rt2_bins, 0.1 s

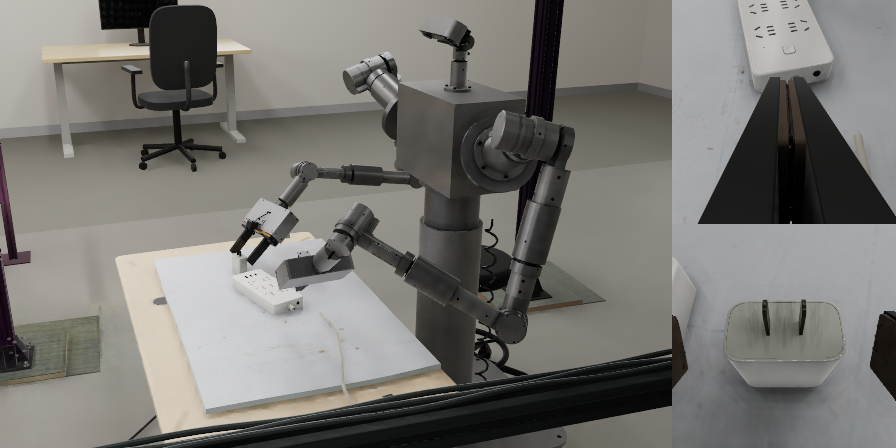R 418 -304 51, 72 23 -66, 30 -95 0, 78. L 376 71 115, 5 -79 -62, -100 -6 0, 0. Camera 850 1614 851, -32 -88 -34, -94 34 0

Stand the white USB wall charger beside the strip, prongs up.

0 128 129 140 125 141 128 0 128 128 128 128 128 128 255
